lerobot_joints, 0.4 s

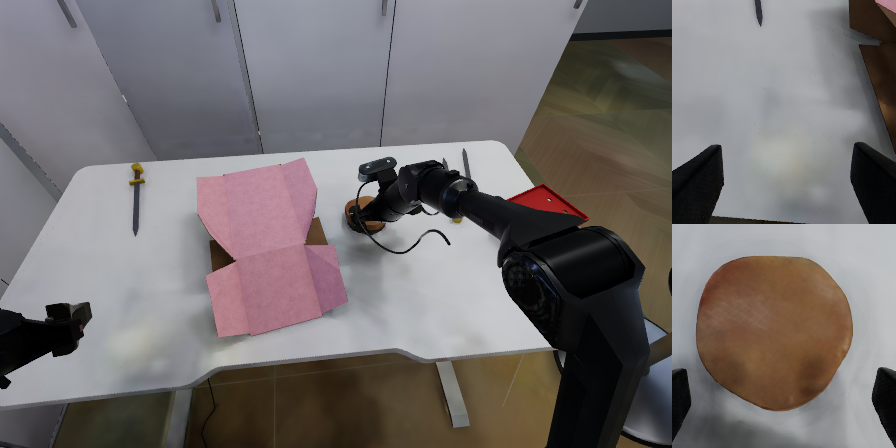R joints 16 115 -85 6 34 -7, 482 -134 50, 47 17 -86, 33 -94 0, 99. L joints 43 40 -44 -31 64 39, 197 325 216, 71 9 -70, 12 -99 -1, 70. Camera -15 -10 607, 65 -5 -76, -7 -100 0
{"right_j1.pos": 15.8, "right_j2.pos": 115.1, "right_j3.pos": -85.2, "right_j4.pos": 5.8, "right_j5.pos": 33.9, "right_j6.pos": -6.8, "right_grip.pos": 99, "left_j1.pos": 43.0, "left_j2.pos": 39.7, "left_j3.pos": -44.3, "left_j4.pos": -30.6, "left_j5.pos": 64.2, "left_j6.pos": 38.6, "left_grip.pos": 70}

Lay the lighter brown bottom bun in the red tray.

{"right_j1.pos": 16.3, "right_j2.pos": 120.4, "right_j3.pos": -91.1, "right_j4.pos": 5.0, "right_j5.pos": 34.8, "right_j6.pos": -5.2, "right_grip.pos": 100, "left_j1.pos": 43.0, "left_j2.pos": 39.7, "left_j3.pos": -44.3, "left_j4.pos": -30.6, "left_j5.pos": 64.2, "left_j6.pos": 38.6, "left_grip.pos": 70}
